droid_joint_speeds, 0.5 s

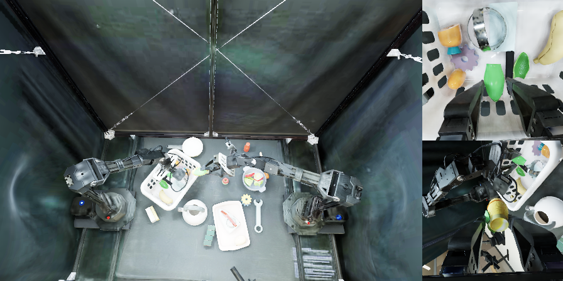R joints -24 -5 19 52 26 35, 121 21 282, 0 87 -49, -9 -49 -87, 35. L joints 36 1 34 -3 53 68, 181 215 61, -3 -6 -100, -85 52 0, 33. Camera -228 1 1248, 45 0 -89, 2 -100 1

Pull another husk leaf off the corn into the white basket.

[0.00, -0.01, 0.02, 0.03, -0.02, 0.45, 1.00, 0.00, 0.05, 0.05, 0.00, -0.10, 0.01, 0.55]
